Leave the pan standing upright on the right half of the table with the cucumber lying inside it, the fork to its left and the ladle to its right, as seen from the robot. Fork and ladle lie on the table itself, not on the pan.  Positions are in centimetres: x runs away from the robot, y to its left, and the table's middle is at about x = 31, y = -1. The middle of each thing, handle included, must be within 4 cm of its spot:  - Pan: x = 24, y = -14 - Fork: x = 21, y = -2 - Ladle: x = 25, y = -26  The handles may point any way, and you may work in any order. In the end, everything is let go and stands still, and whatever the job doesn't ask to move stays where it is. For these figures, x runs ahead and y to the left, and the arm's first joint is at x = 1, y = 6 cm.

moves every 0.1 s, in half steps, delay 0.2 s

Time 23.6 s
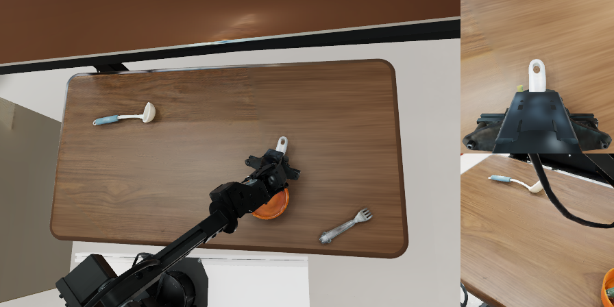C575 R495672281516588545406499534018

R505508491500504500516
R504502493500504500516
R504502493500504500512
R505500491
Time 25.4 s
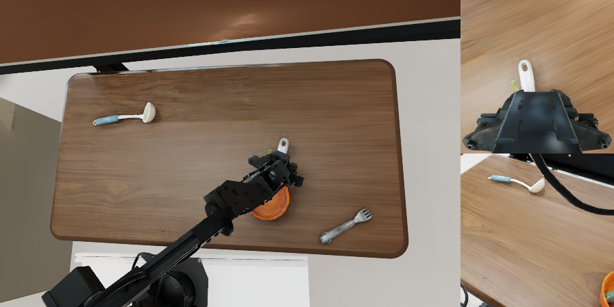C575 R497664278516593533413498549032

R544498511472516517500
R554500505472518517500
R563500498472518517500
R566500484476520519500
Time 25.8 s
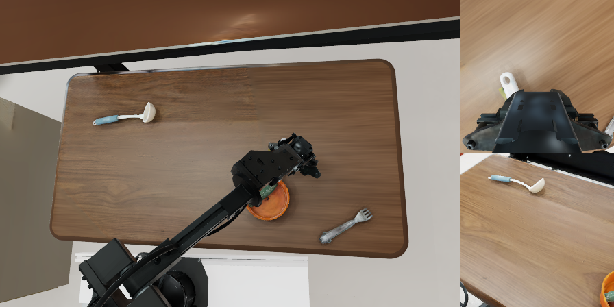C575 R505663280507599512420498560032

R567502473476522519500
R561502461477522517500
R555504450479522518500
R541504438480520519500
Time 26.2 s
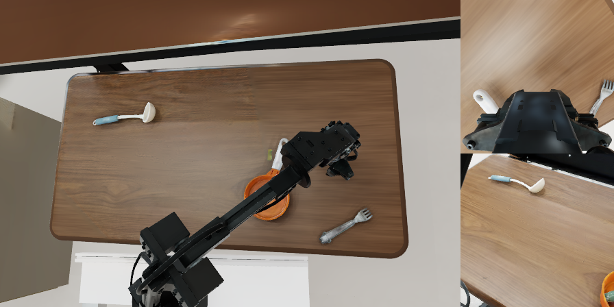C575 R517663277493600495430498571032

R532506431483518518500
R517502457488510509500
R509504455492508507500
R502506446490508510500
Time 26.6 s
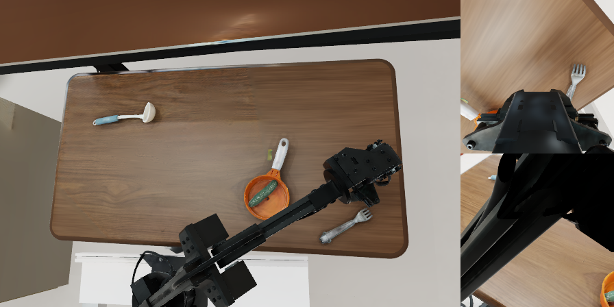C575 R525664265479597486440499580032

R503506445490510510500
R499510452491508509500
R494514462492504510500
R494512469493504508500
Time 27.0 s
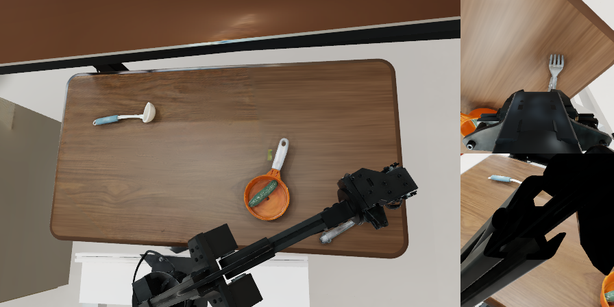C575 R527665257474595484446500584032

R497508473494504506500
R497508480494502503500
R498512487494500503500
R498512492
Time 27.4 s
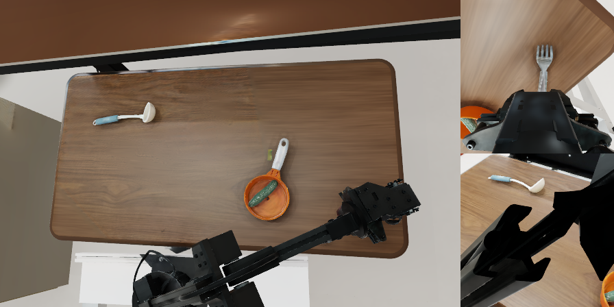C575 R526668252469593482449500586032

R498514492495502504500
R498516492495502504500
R500514491
R501506494
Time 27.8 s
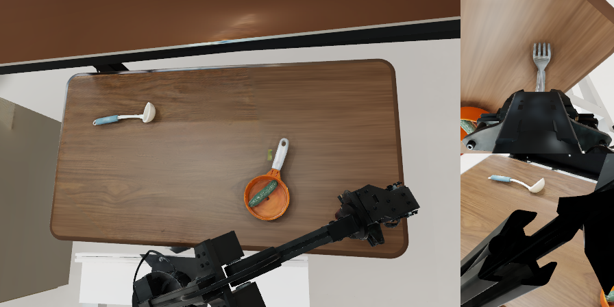C575 R525670250466592481449500586032

R500504496
hold
R499502497
hold
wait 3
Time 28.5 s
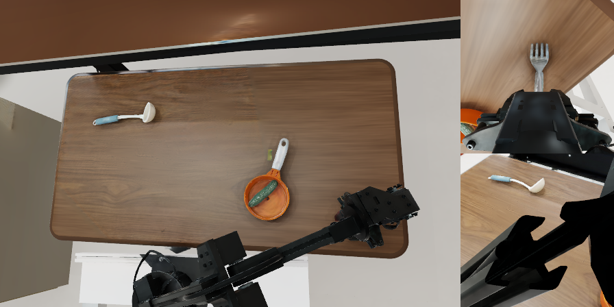C575 R525671250465592480450500586032

hold
R500506500
R500512500
R500516500
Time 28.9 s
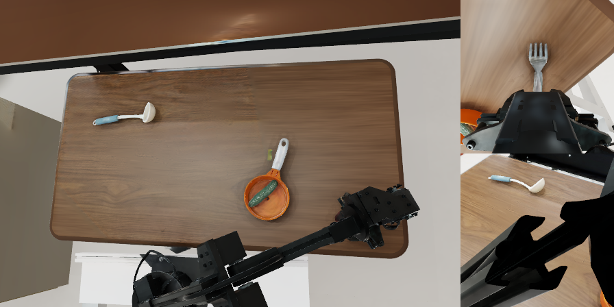C575 R525671250466592479450501586032

R500516500
R499516502
R498514499
R498514499
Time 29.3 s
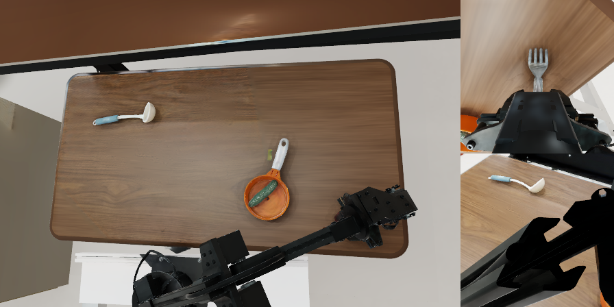C575 R526674250466592479450501586032

R498514499497500501500
R500510500
R499506502
R501504503
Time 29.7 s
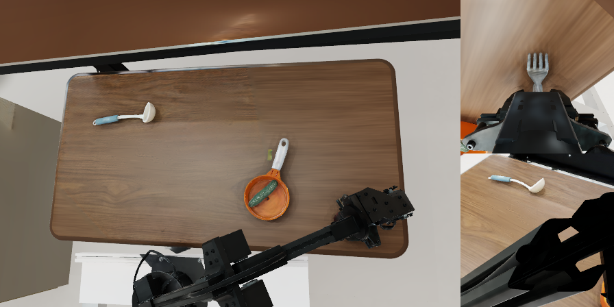C575 R525677249465591479449501586032

R502506501
R501508503
R499510502
R501512503
R500500500
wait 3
R500504500500500500467
R500504500500500500467
R498502499499500502481
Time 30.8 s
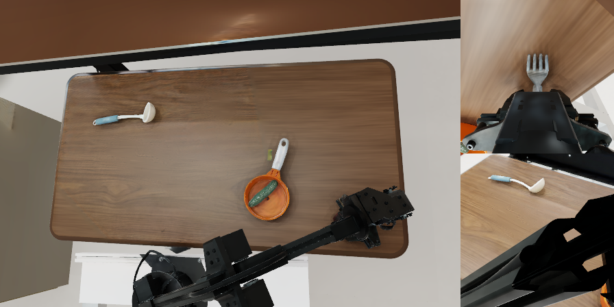C575 R525677249465591479449501586025

R498502499499500502490
R498502499499500502490
R498502499499500502490
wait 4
R497476505
R495452509500498500490
R490446526501496498490
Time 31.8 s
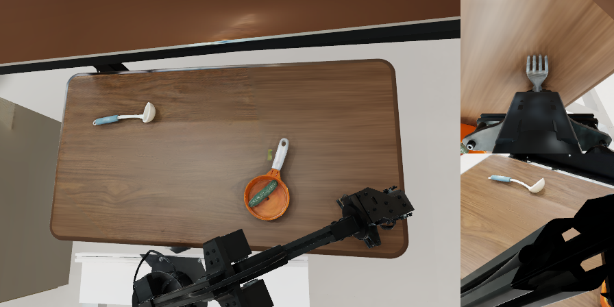C575 R525677249465591479449501586010

R486446542502494497490
R477450558503494495490
R471456573505492496490
R469458568505492496490
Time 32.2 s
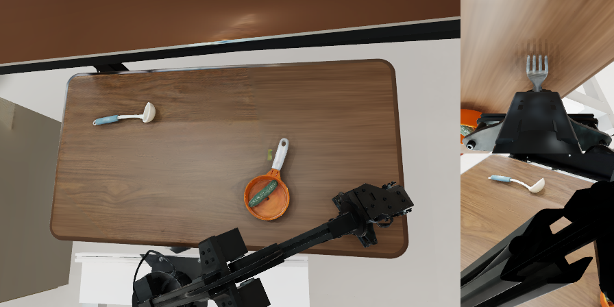C575 R522673251462589475449502586010

R463464566505492496490
R455466569505492496490
R449468570506490497490
R468474546505492498490
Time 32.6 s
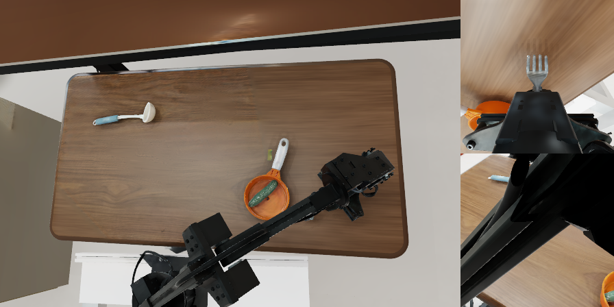C575 R516669262464589473446504584010

R462478539505494498490
R446478543505494498490
R444478547505492498490
R435482542506490497490
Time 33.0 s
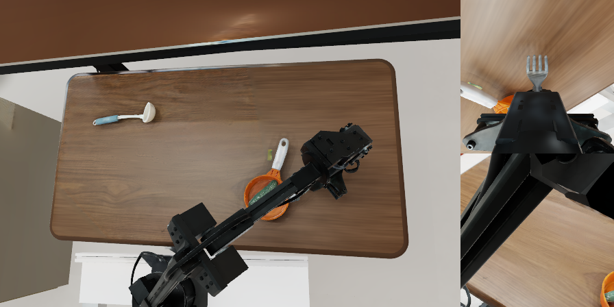C575 R509666270466590472443504582010

R431486530506490497490
R433482527505492498490
R430486518505492498490
R425490507506492497490
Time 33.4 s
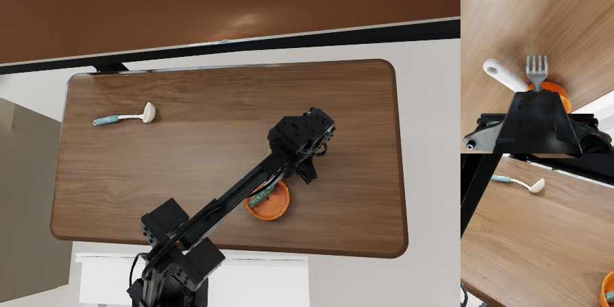C575 R497665275467590470439504579010

R435488503507492499490
R436490496507492499490
R432496487506494497490
R429496483505494498490
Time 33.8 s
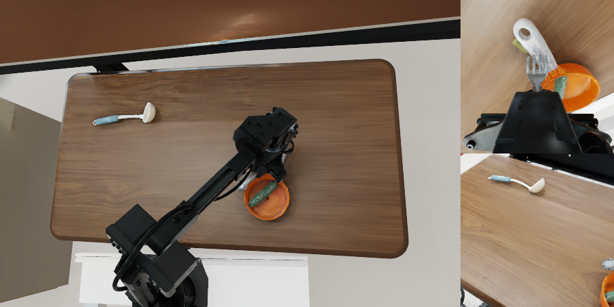C575 R484666275468590469436503576010

R431500480507492499490
R436508476507494499490
R440508476505494498490
R464498491505496498490
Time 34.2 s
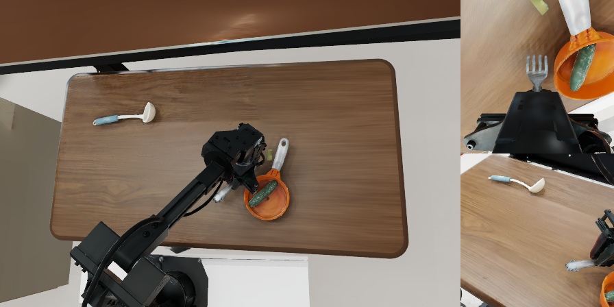C575 R472669269469590468433503574010

R473502494505496498490
R474512493508498498490
R471512491505496498490
R478504499505498498490
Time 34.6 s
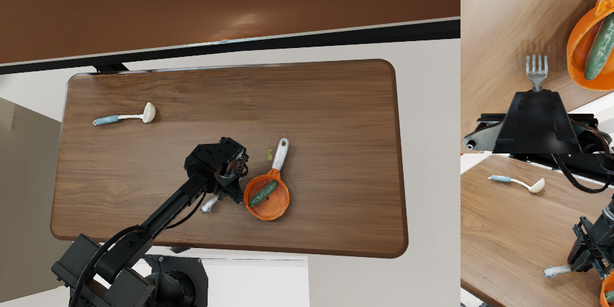C575 R465672265470590468431503572010

R486504504505498498490
R490508506507498499490
R490508506506498501490
R490508506
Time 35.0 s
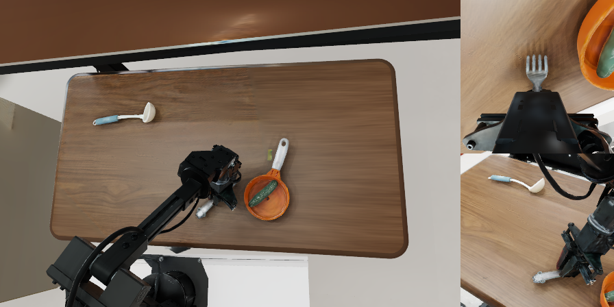C575 R462675263471590468430503572010

R492508507
R491510504
R490508506504496500490
R492504507505496498517
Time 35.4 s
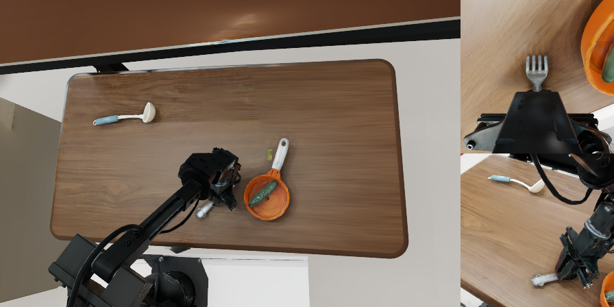C575 R462677263471591469431503572010

R492502507504498500517
R492500507504498500513
R490502506
R490502506
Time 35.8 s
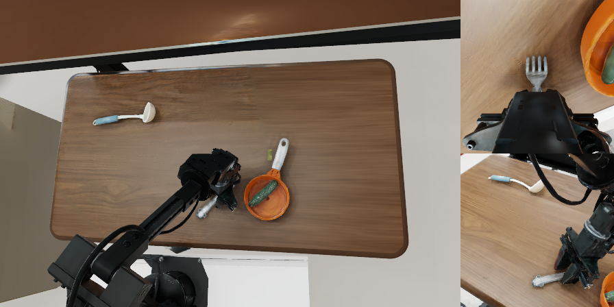C575 R462677263472591470430503572023

R490502506
R490502506
R490502506
R489502503
R491502504
R491502504
R491502504
R491502504
R491502504
R491500504
R490468506
R490434506
R480442516504504497500
R472462530511512492500
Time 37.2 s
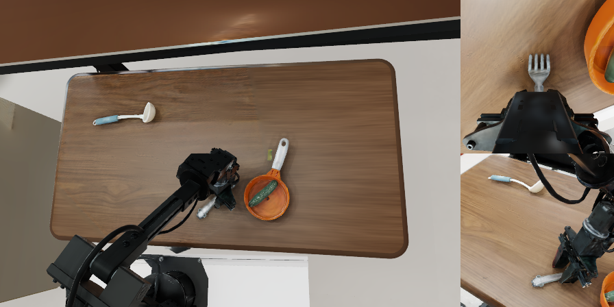C575 R461675262471590468429502571026

R454476541511514492500
R445480550512518491500
R440482554515518490500
R462482539513508493500
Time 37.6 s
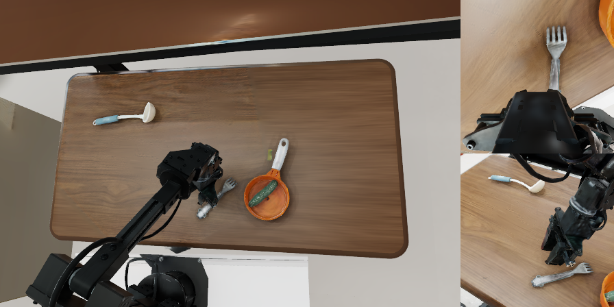C575 R453670266471591471437505578026

R462484539513508493500
R449486550512518491500
R437484556513516489500
R458484538513508493500
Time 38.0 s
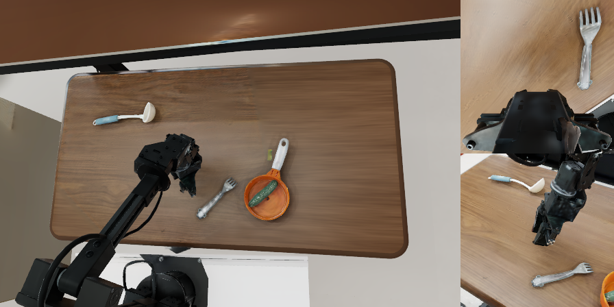C575 R445670272474594478447505585026

R458486538512510495509
R449488547511518492509
R436488554512516491505
R454490538508510493500
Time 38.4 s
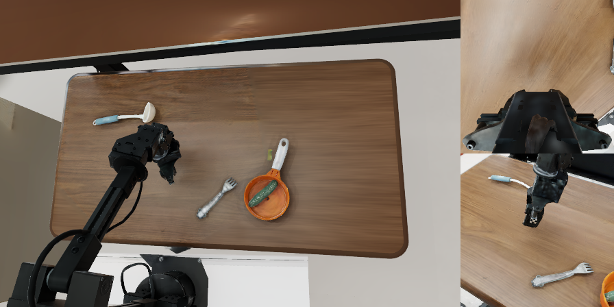C575 R436669280478597486458504591032

R455490537508510493500
R446488548509518491500
R435490551510514490500
R456490537508506493500
